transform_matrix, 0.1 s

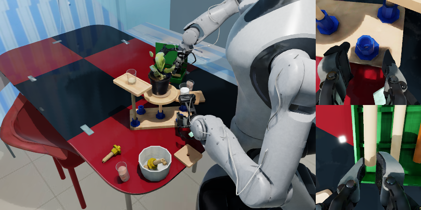R 303 -500 55, 34 -1 -94, -24 -97 -8, 15. L 251 -109 54, 33 -79 -51, -94 -34 -7, 44. Camera 308 780 851, 5 -77 -63, -100 -7 0
right matrix: 0.907 -0.244 0.343 0.303 -0.255 -0.967 -0.013 -0.500 0.335 -0.076 -0.939 0.055; gripper: 0.015
left matrix: 0.115 -0.938 0.328 0.251 -0.503 -0.340 -0.795 -0.109 0.856 -0.074 -0.511 0.054; gripper: 0.044

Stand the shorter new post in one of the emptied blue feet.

right matrix: 0.897 -0.210 0.389 0.302 -0.224 -0.975 -0.011 -0.493 0.382 -0.077 -0.921 0.062; gripper: 0.000
left matrix: 0.103 -0.942 0.319 0.249 -0.492 -0.327 -0.807 -0.109 0.864 -0.074 -0.497 0.061; gripper: 0.045
